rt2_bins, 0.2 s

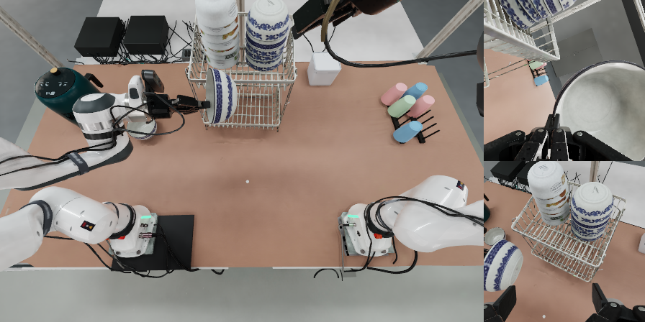R 309 -117 690, 50 30 -82, 44 -90 -6, 89. L 335 139 430, 13 -98 -12, -35 -16 92, 4. Camera -55 18 936, 36 1 -93, -1 -100 -2

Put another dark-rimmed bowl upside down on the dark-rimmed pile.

0 120 127 131 137 138 121 0 128 109 137 121 126 126 255
